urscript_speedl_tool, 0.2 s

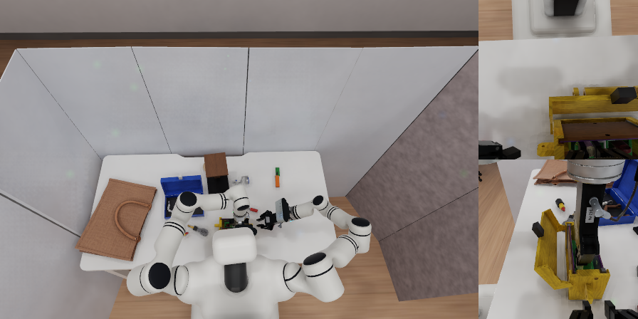R 119 1312 394, -72 70 0, -1 0 100, 21. L 23 1326 386, 0 100 0, -100 0 -2, 13. Camera 1395, 2 87 49, 100 -2 0

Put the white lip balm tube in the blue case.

speedl(in_tool([0.000, 0.000, 0.000, 0.00, 0.00, 0.00]), a=5) # right
rq_move(166) # right
speedl(in_tool([0.001, -0.002, -0.139, 0.00, 0.00, 0.00]), a=5) # left
rq_move(255) # left
